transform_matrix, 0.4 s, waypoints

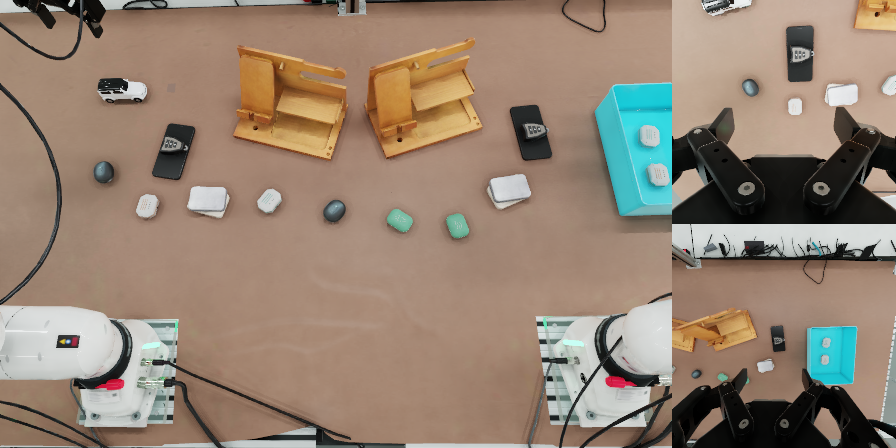R 565 -482 442, 1 0 -100, -4 -100 0, 88. L 541 508 419, -4 6 -100, -23 -97 -5, 88. Camera -48 26 1045, 32 2 -95, -1 -100 -3
right matrix: 0.999 -0.036 0.011 0.565 -0.036 -0.999 0.004 -0.482 0.011 -0.004 -1.000 0.442; gripper: 0.088
left matrix: 0.972 -0.230 -0.037 0.541 -0.228 -0.972 0.056 0.508 -0.049 -0.046 -0.998 0.419; gripper: 0.088

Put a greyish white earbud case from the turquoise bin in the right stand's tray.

right matrix: 0.998 -0.053 0.033 0.559 -0.053 -0.999 0.001 -0.510 0.033 -0.003 -0.999 0.412
